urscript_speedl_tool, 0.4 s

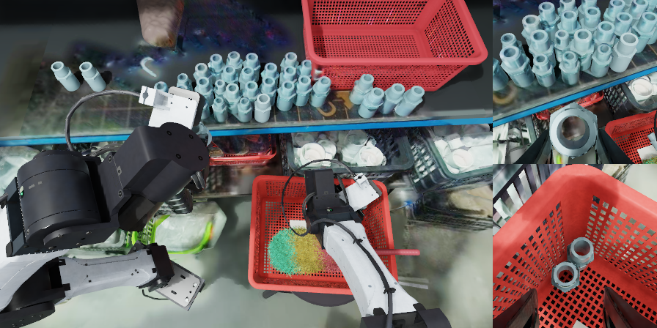R 260 724 224, 61 70 38, 53 -1 -85, 44. L -84 412 236, 24 58 78, 96 -1 -28, 31. Camera 800, 0 91 42, 100 0 0

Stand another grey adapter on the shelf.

speedl(in_tool([-0.025, -0.005, 0.039, 0.01, 0.01, -0.02]), a=5) # right
rq_move(140) # right
speedl(in_tool([0.045, -0.268, 0.042, 0.68, -0.05, -0.52]), a=5) # left
rq_move(254) # left
